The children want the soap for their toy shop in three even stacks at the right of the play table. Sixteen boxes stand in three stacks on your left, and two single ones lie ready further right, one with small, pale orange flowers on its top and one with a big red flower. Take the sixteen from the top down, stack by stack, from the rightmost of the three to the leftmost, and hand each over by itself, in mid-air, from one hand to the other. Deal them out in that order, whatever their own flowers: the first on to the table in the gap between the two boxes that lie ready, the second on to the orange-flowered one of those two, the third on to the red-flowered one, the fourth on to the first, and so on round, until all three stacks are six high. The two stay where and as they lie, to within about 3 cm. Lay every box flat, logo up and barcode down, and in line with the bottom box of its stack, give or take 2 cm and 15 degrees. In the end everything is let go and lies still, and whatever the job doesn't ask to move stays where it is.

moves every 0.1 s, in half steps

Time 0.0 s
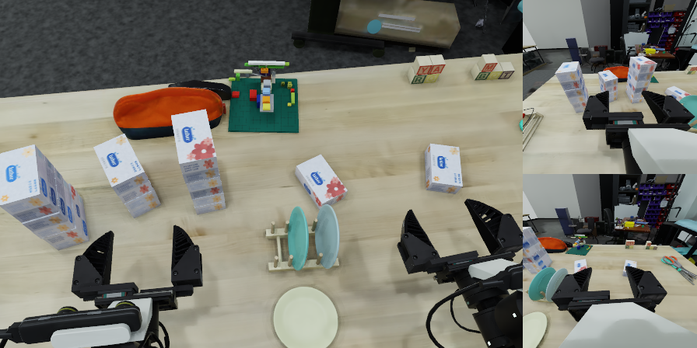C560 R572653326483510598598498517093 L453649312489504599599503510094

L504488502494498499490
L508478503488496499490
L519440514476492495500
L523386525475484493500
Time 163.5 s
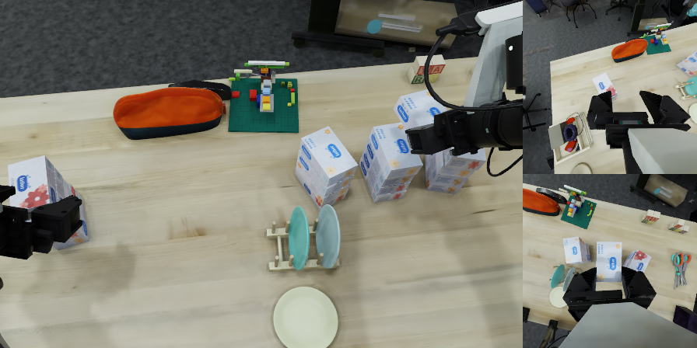C560 R569641352481584552595502531059 L417633321503562578599507491080

R593532531493598495490 L410572498494410481500
R574530523494582495490 L442566495492422481500
R560518517499566494490 L467560492490434483500
R537504512503542494490 L481546486491454487500
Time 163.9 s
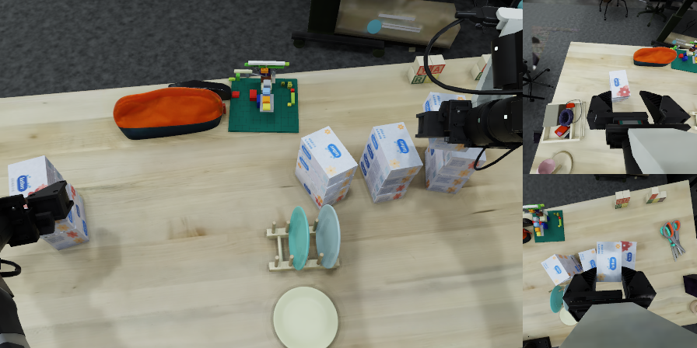C560 R579646355501587550600502493059 L408639324481562576597502523080

R525496509505526493490 L486534480493468491500
R519492508505514493490 L490526479493480495500
R515490508505508493490 L496524483494486497500
R513490508505504493490 L500522486494490499500
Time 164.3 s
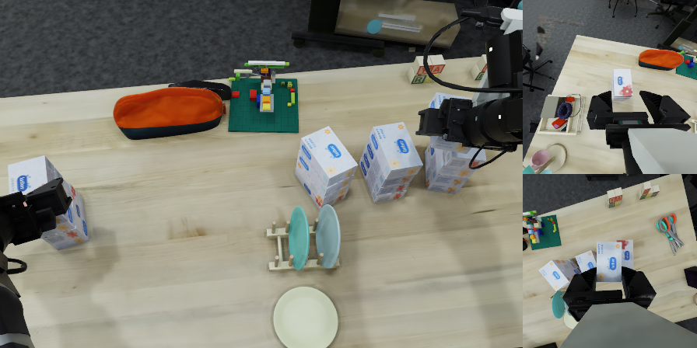C560 R580647355505587549599502486059 L406641323476564573595500532080

R513490508505502493490 L502522486494494499500
R509490507505502493490 L501516488494496499500
R505490507505500494490 L501512492
R504492504 L501508494
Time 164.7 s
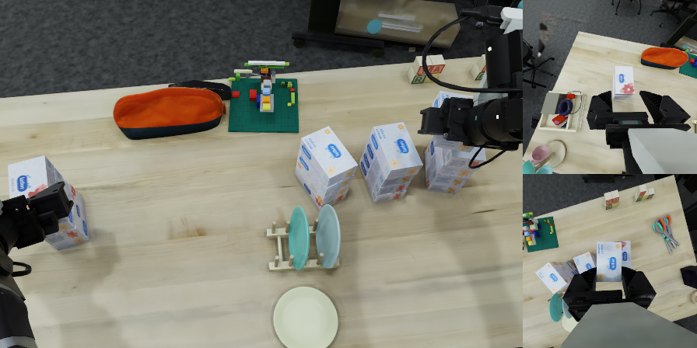C560 R582646356508586550599500484059 L406643321474565571594500534080

R502492502 L502506496
R500494502
R500494502
R500494502
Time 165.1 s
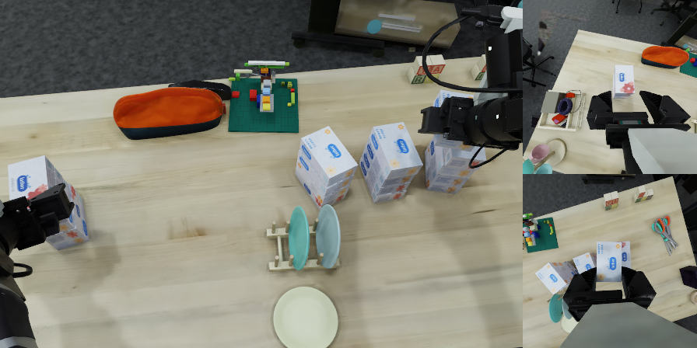C560 R582646356509586550599499484059 L406643321474565571594500535080

R500496500
R498498500
hold
hold
R518502502 L499512508
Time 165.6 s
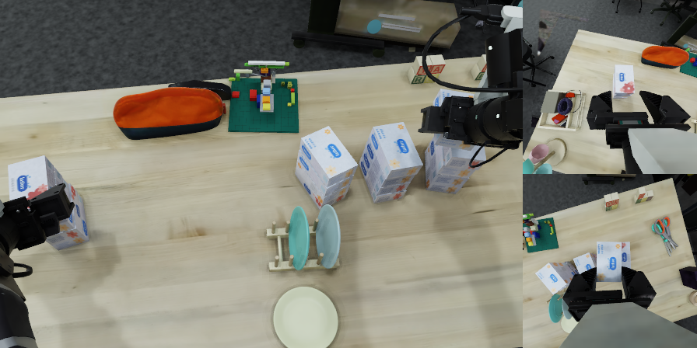C560 R582646356509586551599499485059 L406643321474566571594500534080

R538506506502498500490 L496524516
R557524509502494502490 L493540525502502500500
R572546506498492502490 L490556531
R549574494492490503490 L491566529496500496500
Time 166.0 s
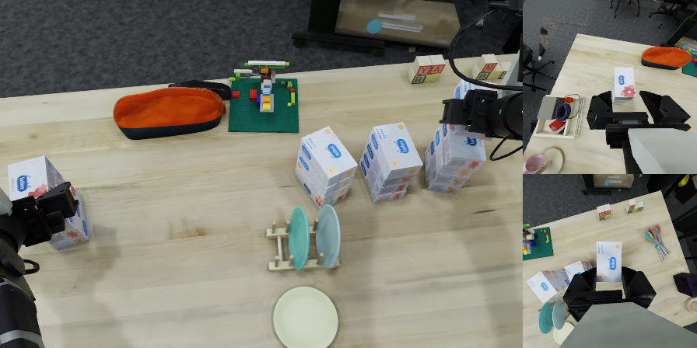C560 R593645361511582556599498484059 L406648325474563573595502532080

R522590484487490505490 L491562523495498493500
R498580484487490507490 L490542517496496496500
R492568483489492507490 L490530513
R494552483489496507490 L493522509
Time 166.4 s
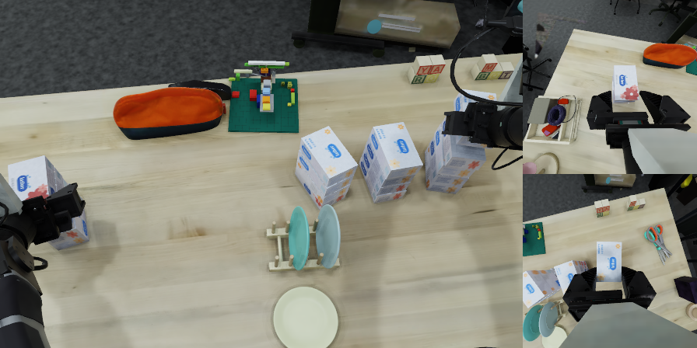C560 R595652361509582556599498487059 L405653327475564573595501533080

R494544481489498507490 L493518505
R496538483489498505490 L494514503
R496538481489498505490 L493512505
R496538481489498505490 L493512505
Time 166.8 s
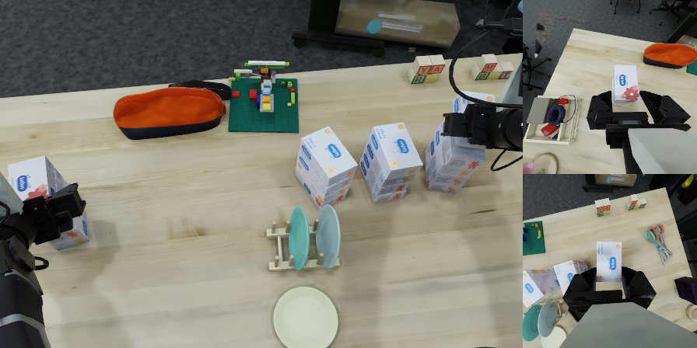C560 R595653361509583555599498488059 L405654327475564572594500533080

R496538483489500507490 L493512505
R497530488491500505490 L494508503
R499518492496500504490 L496502502
R499514494496500504532 L498498502502500500461
